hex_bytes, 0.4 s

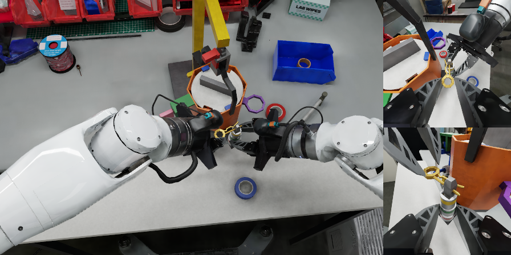R 107 744 341, -73 60 33, 35 -10 93, 27. L 61 689 320, 55 73 41, 45 15 -88, 24. Camera 899, 0 90 44, 100 0 0

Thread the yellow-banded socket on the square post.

800800800800800800FFF8787FB865800800800FFF
